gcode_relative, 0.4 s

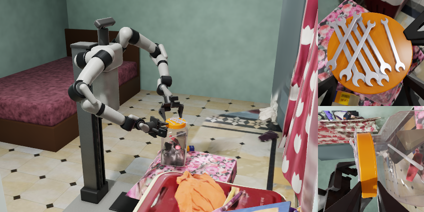R 387 -82 234, 55 82 -16, -9 -13 -99, 20. L 396 7 238, 39 -54 -75, -81 -59 0, 89. Camera 929 -1646 950, -33 88 -34, 94 35 0

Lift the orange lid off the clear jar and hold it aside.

T1 G91 G1 X-1.6 Y-1.8 Z7.4 A-0.1 B0.0 C0.0 S5.7
T2 G91 G1 X-2.7 Y10.8 Z36.1 A-2.5 B-1.5 C-5.9 S90.0
